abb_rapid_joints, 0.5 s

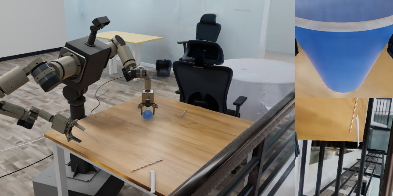R joints 63 -44 46 118 -98 -59 -152, 223 -447 104, 93 1 -36, 36 0 93, 76. L joints -156 -120 153 -54 -26 107 2, 390 124 25, -5 15 -99, -94 -34 0, 75. Camera 1062 -1740 869, -32 88 -34, 94 34 0
T_ROB_R: MoveAbsJ [63.0,-44.4,45.7,117.6,-97.9,-59.4,-151.8], vmax, fine, tool0;
T_ROB_R: g_MoveTo 75.6;
T_ROB_L: MoveAbsJ [-155.9,-119.9,153.2,-54.3,-26.2,107.0,2.1], vmax, fine, tool0;
T_ROB_L: g_MoveTo 75.4;

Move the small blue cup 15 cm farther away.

T_ROB_L: MoveAbsJ [-154.8,-121.0,150.7,-53.5,-23.1,107.7,3.6], vmax, fine, tool0;
T_ROB_L: g_MoveTo 57.3;
